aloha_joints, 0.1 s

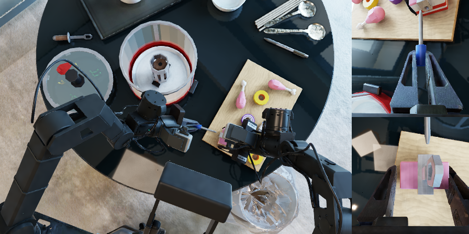R joints 22 115 -76 8 29 -69, 374 -83 31, -1 68 -73, 100 2 0, 50. L joints -33 117 -51 -48 -20 72, 372 10 54, 35 -77 -54, -86 -2 -52, 11. Camera 239 19 960, 15 6 -99, 34 -94 0
[-0.569, 2.040, -0.885, -0.844, -0.354, 1.261, 0.11, 0.380, 2.007, -1.326, 0.141, 0.515, -1.209, 0.50]

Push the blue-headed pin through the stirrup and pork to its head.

[-0.579, 2.071, -0.896, -0.860, -0.347, 1.253, 0.00, 0.379, 2.012, -1.331, 0.142, 0.516, -1.210, 0.21]
